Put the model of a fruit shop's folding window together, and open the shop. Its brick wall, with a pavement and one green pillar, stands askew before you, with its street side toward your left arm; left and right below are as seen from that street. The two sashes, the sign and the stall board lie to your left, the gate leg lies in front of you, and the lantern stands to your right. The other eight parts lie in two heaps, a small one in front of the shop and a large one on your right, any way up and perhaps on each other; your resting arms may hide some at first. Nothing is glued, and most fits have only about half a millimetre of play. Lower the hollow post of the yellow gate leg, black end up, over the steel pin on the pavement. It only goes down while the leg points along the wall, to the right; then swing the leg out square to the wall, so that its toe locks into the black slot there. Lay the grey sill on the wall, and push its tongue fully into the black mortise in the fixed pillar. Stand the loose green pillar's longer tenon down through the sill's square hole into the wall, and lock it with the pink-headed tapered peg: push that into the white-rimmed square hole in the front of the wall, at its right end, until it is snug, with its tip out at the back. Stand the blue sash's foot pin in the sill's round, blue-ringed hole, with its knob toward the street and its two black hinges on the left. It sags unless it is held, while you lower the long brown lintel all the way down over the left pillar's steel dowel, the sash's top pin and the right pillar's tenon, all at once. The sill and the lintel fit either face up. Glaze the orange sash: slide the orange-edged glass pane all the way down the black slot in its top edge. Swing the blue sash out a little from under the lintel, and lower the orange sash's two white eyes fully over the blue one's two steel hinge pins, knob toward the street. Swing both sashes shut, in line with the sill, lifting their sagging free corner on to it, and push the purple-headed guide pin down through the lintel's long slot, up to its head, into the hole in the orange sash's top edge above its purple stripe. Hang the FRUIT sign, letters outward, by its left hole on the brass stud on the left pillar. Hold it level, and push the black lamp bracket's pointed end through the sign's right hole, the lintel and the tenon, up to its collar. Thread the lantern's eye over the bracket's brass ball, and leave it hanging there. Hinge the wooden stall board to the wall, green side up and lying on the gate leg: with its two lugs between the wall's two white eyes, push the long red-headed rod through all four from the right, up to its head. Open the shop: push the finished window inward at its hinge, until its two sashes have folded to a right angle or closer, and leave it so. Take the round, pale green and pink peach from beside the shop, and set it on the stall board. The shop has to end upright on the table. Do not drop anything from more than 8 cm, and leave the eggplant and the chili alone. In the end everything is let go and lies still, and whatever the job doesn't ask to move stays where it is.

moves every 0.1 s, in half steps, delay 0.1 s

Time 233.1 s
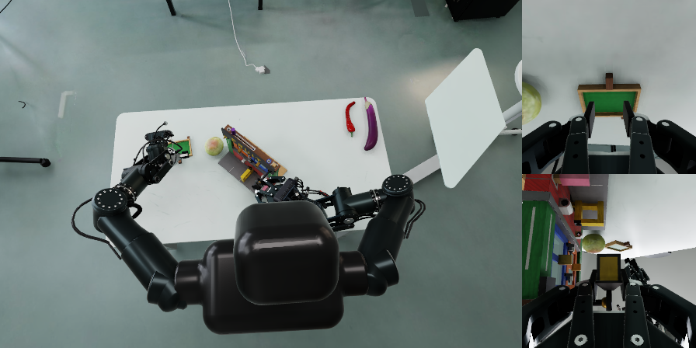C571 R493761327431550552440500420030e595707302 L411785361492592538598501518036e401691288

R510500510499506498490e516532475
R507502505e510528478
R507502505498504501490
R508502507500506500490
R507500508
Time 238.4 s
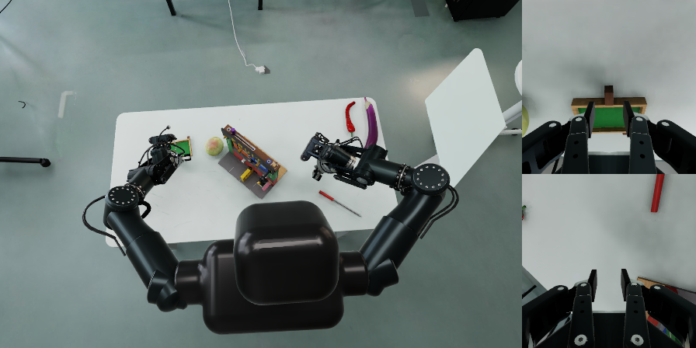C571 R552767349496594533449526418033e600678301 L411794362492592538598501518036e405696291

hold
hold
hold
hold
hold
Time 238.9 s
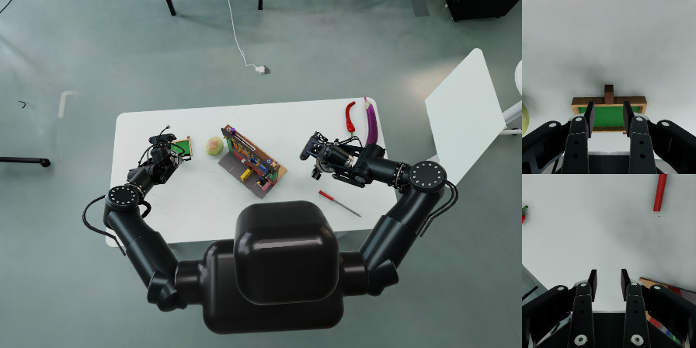C571 R552768349497594533449527418033e598676302 L411794362492592538598501518036e405696291

L501512502
L499522503
L500526500499500498500
L497522499
L497518499
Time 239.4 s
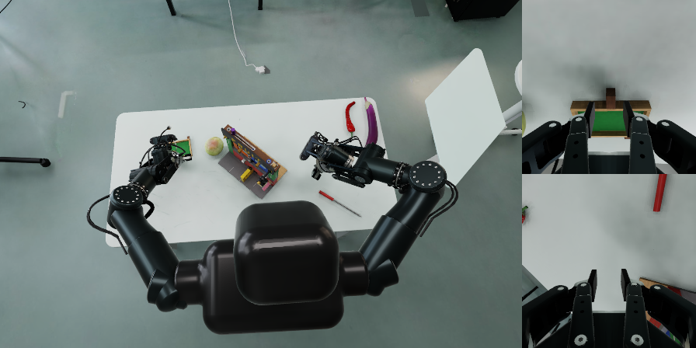C571 R552768349497594533449526418033e598676302 L411797363493592538598500518036e407699292

L499518498
L500518500
L499518498
L499514498
L499508498498500501463
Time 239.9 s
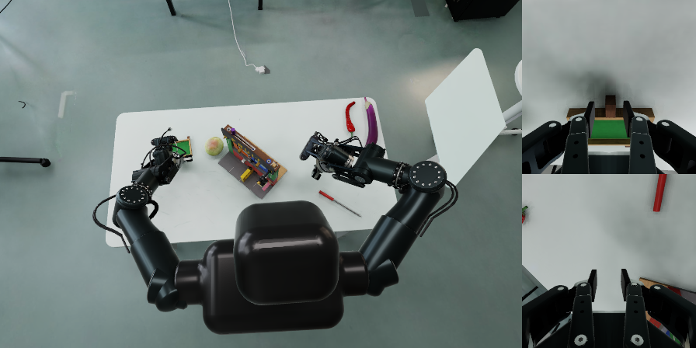C571 R552768349497594533449526418033e598676302 L411801364493592538598500518036e409701292

L499502498498500501463
L499502498500500500477
L499500498500500500488
L499500498500500500488
L499500498500500500488
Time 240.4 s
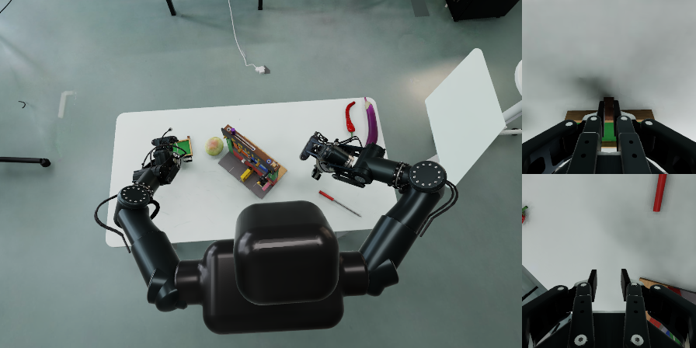C571 R552768349497594533449526418033e598676302 L411802364493592538598500518012e409702292

hold
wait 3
L499474494
L500448488501502502490
L508436477509508504490
L516440460512512505490
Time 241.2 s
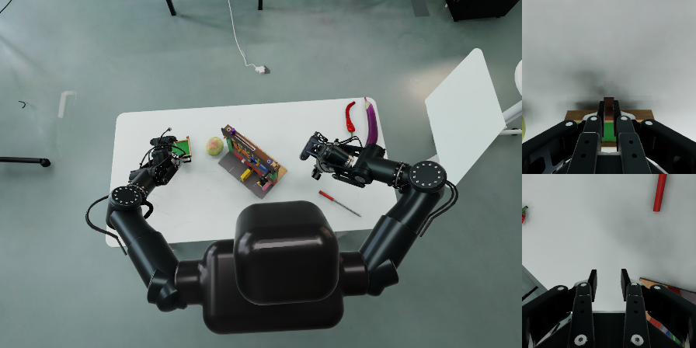C571 R552768349497594533449526418033e598676302 L411796361492592539599501517012e405697290

L526456446509518504490
L534466446508520502490
L535478448506518503490
L539482452504518502490
L549486453501520502490
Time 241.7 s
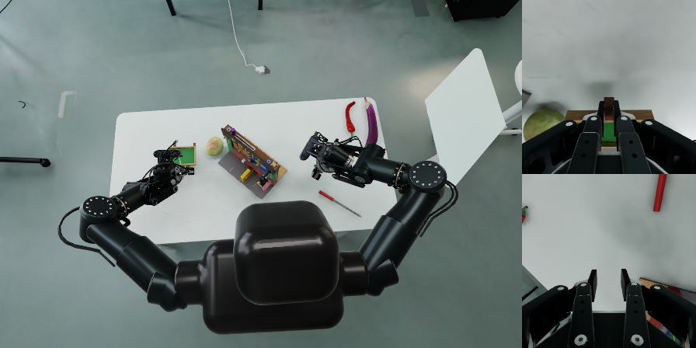C571 R552768349497594533449526418033e598676302 L419787348496588547600504501012e395688282

L553486456501522502490
L558488460498522501490
L561490462498522501490e509480511
L562490464498524501490e512480516
L569492467496526500490
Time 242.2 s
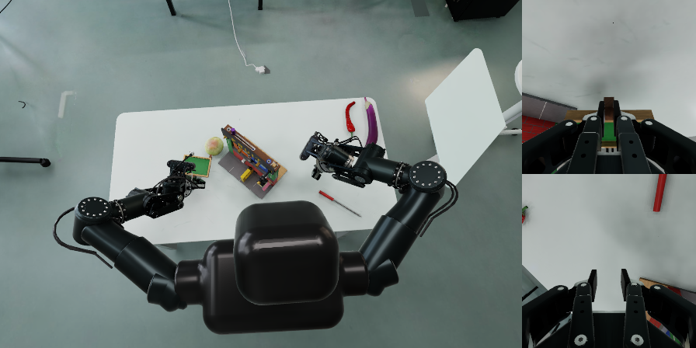C571 R552768349497594533449526418033e598676302 L433784337503589546598506482012e394684281

L570494469496524500490
L570494469496524500490
L570496469495524499490
L571496471494524497490
L564496475495522499490e531486530
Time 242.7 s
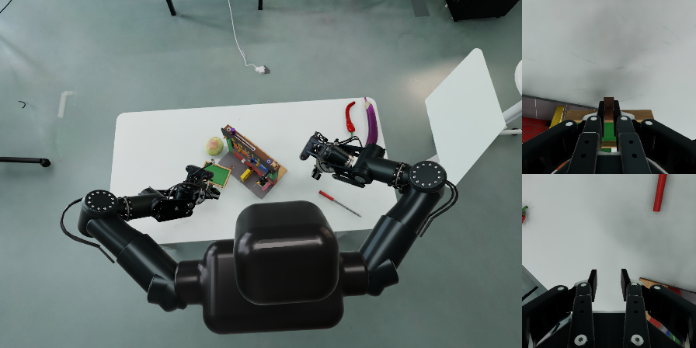C571 R552768349497594533449526418033e598676302 L449783329512591540592504462012e398683285

L560498479496520498490e535484533
L555498482496518498490
L548498484496516498490
L529498490497510499490
L525502495499506498490
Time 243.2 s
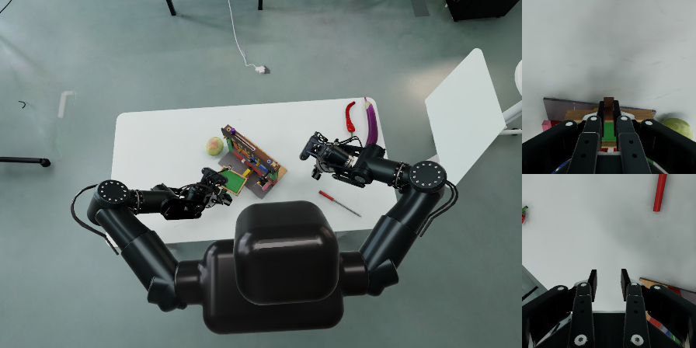C571 R552768349497594533449526418033e598676302 L461783324519592534586501448012e405681291

L526506497499506498490e529490522
L526506497498506501490e533486525
L520502502501506502490
L515504505
L511508507
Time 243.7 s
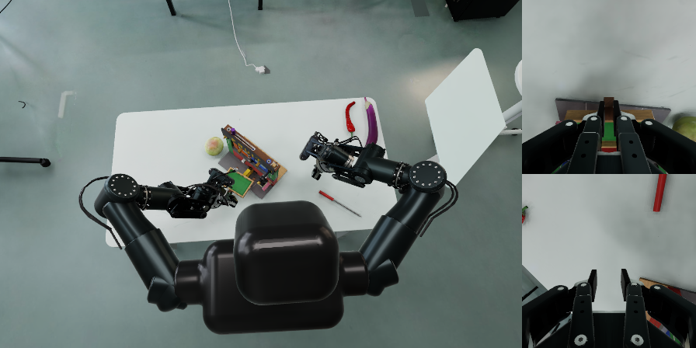C571 R552768349497594533449526418033e598676302 L466784323521592532583500445012e409680295

L511510507499502498490e524494514
L511510507e528490516
L508506509
L507502505
L503500501
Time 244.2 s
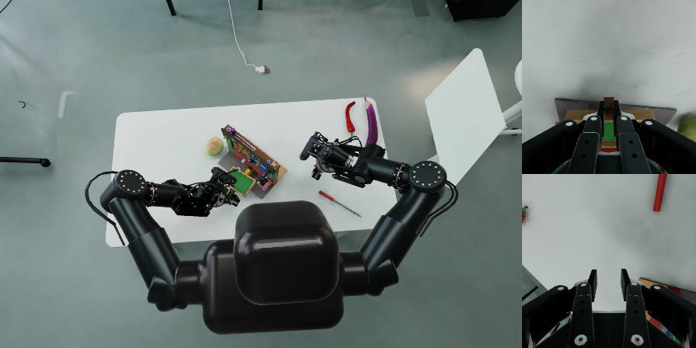C571 R552768349497594533449526418033e598676302 L468786324522592532583500444012e413680297

L503500501
hold
L508502509
L513502515
L517502518
L520502519e530494515
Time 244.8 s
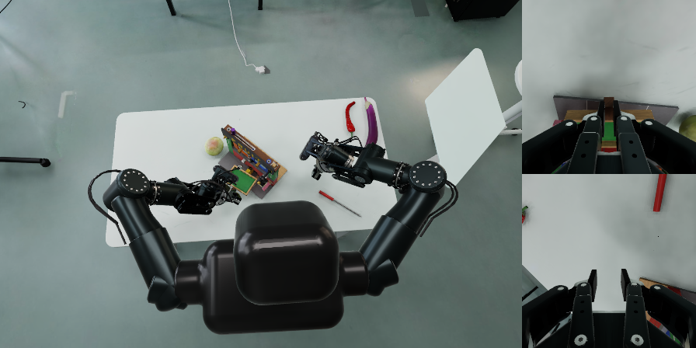C571 R552768349497594533449526418033e598676302 L470786326522592532583500444012e415680298

L515502510e529490514
L510500501
L507500496
L507500496
L504500500
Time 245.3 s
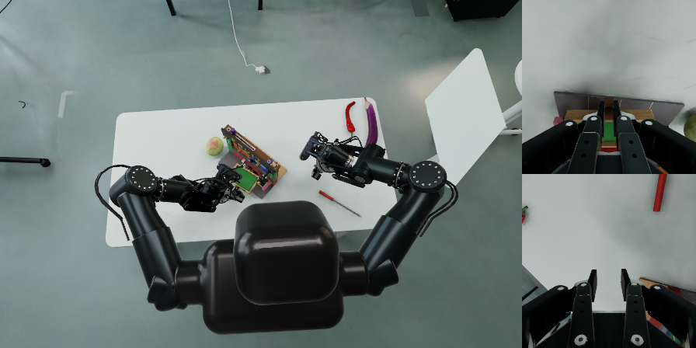C571 R552768349497594533449526418033e598676302 L472787328522592532583500444012e419679300

L504500502500504500490e516486504
L502500503500508500490e516484504
L501498506500510500490
L501498506500508500490
L502500503500506500490
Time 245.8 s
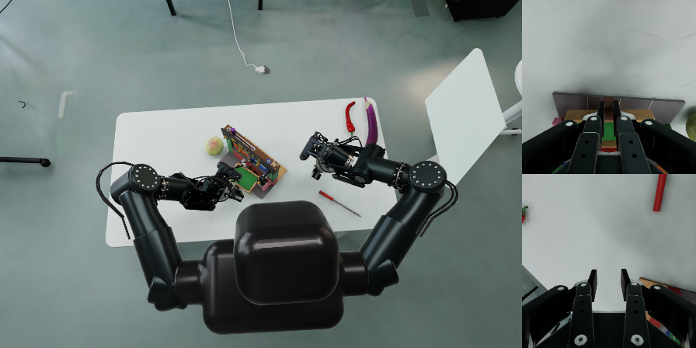C571 R552768349497594533449526418033e598676302 L472787329523592531581500441012e421677301

L502500503499506498490
L501500506499508498490
L501500506500508500490
L500498504500508500490
L500498504500508500490
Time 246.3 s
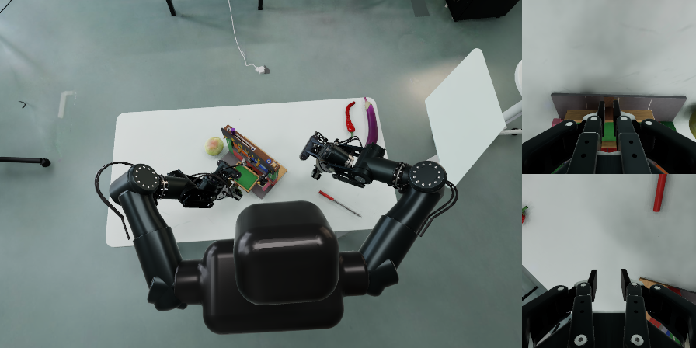C571 R552768349497594533449526418033e598676302 L471787330524592530577500436012e421677300

L500500504499506498490
L502500503
L501500502
hold
hold
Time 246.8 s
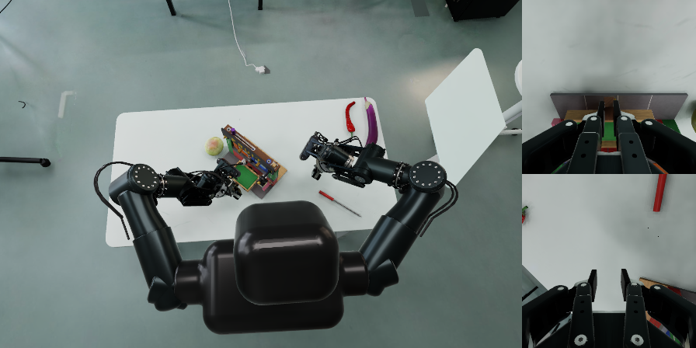C571 R552768349497594533449526418033e598676302 L471787331526592529575500434012e421676300

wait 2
R501518481490496499500
R501536462480494498500
R510546450474494494500
R517548449472492495500e472488516
R524546449472494491500e463482519
R531538457473494485500
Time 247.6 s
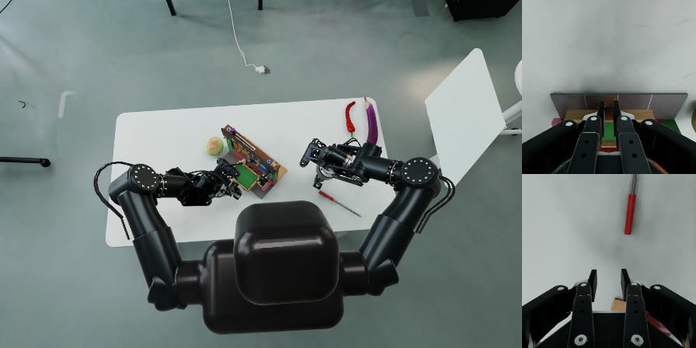C571 R553776339497599515453511412033e595676304 L471787331526592529575500434012e421676300

R525532463475500484500
R523532468477506481500
R512532477482510480500e433506527
R504532484486510480500e425506527
R503526498494506485500
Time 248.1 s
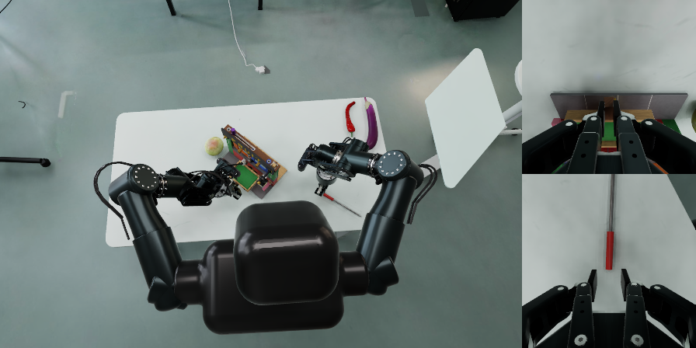C571 R559786330513599491450499414033e583678311 L471787331526592529575500434012e421676300

R501524497497504490500
R502522496496504493500e461506509
R501512497e462492506
R502508503
R501510502
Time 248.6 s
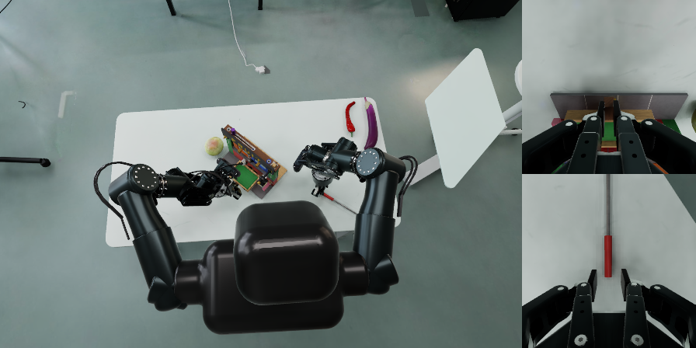C571 R559791329519597487447499415033e572680314 L471787331526592529575500434012e421676300

R502514499
R502516499e470498504
R503514501e464494505
R505504504
hold
